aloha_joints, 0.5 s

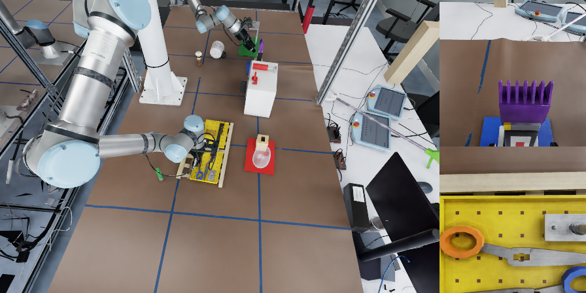R joints 35 -111 110 -49 113 -290, 287 -552 31, 0 0 -100, -11 -99 0, 19. L joints -32 -104 -108 -117 -69 -68, 556 287 157, 71 -1 -70, 1 -100 2, 59. Camera 422 -1125 1014, -3 57 -82, 100 8 1
[-0.564, -1.822, -1.883, -2.039, -1.212, -1.185, 0.67, 0.607, -1.944, 1.915, -0.849, 1.973, -5.060, 0.22]

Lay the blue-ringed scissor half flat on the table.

[-0.564, -1.822, -1.882, -2.039, -1.212, -1.185, 0.67, 0.601, -1.940, 1.909, -0.846, 1.968, -5.055, 0.20]
